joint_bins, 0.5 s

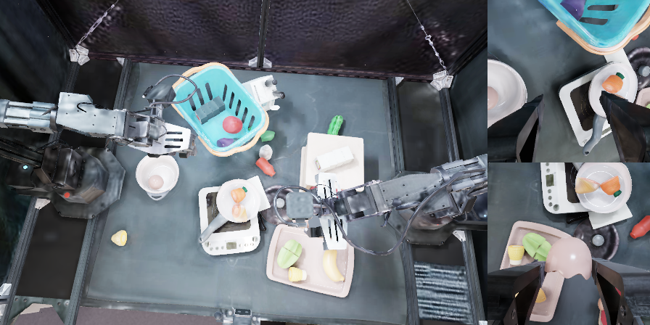R joints 17 -14 25 -7 56 14, -89 -119 190, -2 40 -92, 99 11 3, 44. L joints 3 -26 36 12 58 -88, 48 174 183, 19 -36 -91, -10 -93 35, 53. Camera -234 21 923, 34 1 -94, 7 -100 2

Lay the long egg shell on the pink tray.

150 153 130 138 143 141 0 138 123 138 106 157 169 205
